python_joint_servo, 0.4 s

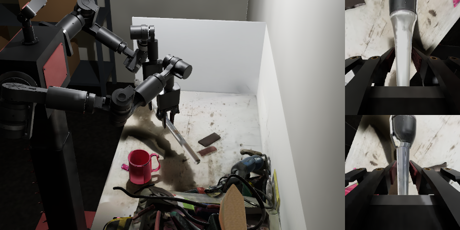R joints -10 77 45 -53 73 93 -65, 482 25 145, -4 22 -97, 86 51 8, 28. L joints 24 87 -63 -93 -55 123 -21, 407 151 149, 2 -10 -99, -86 -51 3, 38. Camera 660 -1506 1269, -8 81 -57, 99 10 0
right.servo_j([-0.170, 1.352, 0.785, -0.930, 1.279, 1.630, -1.128])
right.gripper.move(0.028)
left.servo_j([0.421, 1.510, -1.094, -1.629, -0.953, 2.146, -0.366])
left.gripper.move(0.038)

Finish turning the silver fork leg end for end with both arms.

right.servo_j([-0.165, 1.330, 0.786, -1.004, 1.264, 1.635, -0.930])
right.gripper.move(0.000)
left.servo_j([0.373, 1.463, -1.110, -1.558, -1.003, 2.133, -0.164])
left.gripper.move(0.000)
